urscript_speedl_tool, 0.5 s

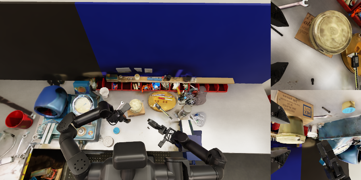R 110 1203 302, -79 17 58, -14 -99 10, 60. L -84 1211 348, 30 92 25, 63 0 -78, 79. Camera 1402, 0 89 45, 100 1 0

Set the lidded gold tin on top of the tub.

speedl(in_tool([0.000, 0.000, 0.000, 0.00, 0.00, 0.00]), a=5) # right
rq_move(106) # right
speedl(in_tool([-0.099, 0.004, 0.022, 0.00, -0.03, -0.01]), a=5) # left
rq_move(59) # left
